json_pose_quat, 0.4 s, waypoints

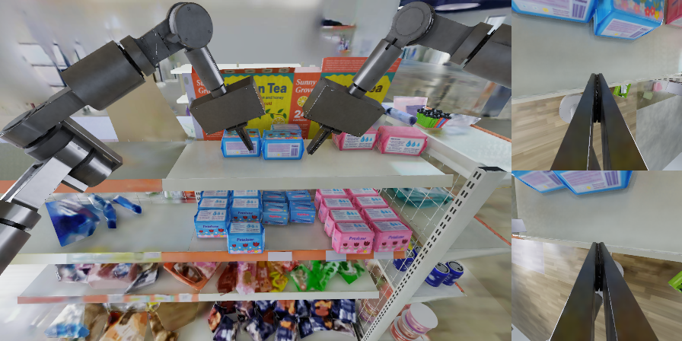R 572 -156 466, 22 37 -90, 11 -93 -36, 0. L 600 18 465, 23 -38 -90, -8 -93 37, 0. Base. Head 0 33. Camera 55 0 733, 84 0 -55, 0 -100 0
{"right": {"position": [0.572, -0.156, 0.466], "rotation": [0.188, -0.974, -0.033, -0.118], "gripper": 0.000}, "left": {"position": [0.600, 0.018, 0.465], "rotation": [0.191, 0.974, -0.017, 0.123], "gripper": 0.000}, "base": [0.000, 0.000, 0.000], "head": [0.000, 0.577]}

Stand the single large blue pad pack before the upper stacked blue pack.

{"right": {"rotation": [0.189, -0.974, -0.032, -0.118]}, "left": {"position": [0.600, 0.017, 0.465], "rotation": [0.191, 0.974, -0.018, 0.123]}, "base": [0.018, -0.009, 0.000]}
